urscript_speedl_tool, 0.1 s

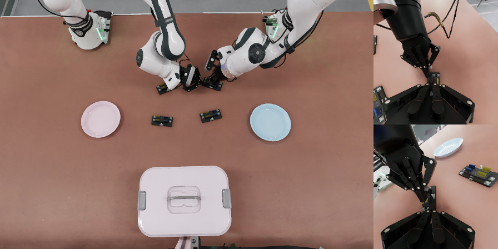R 53 1012 589, 75 66 4, -31 42 -85, 0. L 86 984 595, -41 88 25, 36 -10 93, 3. Camera 1034, -2 94 35, 100 2 0

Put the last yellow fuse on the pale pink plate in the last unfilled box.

speedl(in_tool([0.000, 0.000, 0.000, 0.00, 0.00, 0.00]), a=5) # right
rq_move(255) # right
speedl(in_tool([0.000, 0.000, 0.000, 0.00, 0.00, 0.00]), a=5) # left
rq_move(255) # left
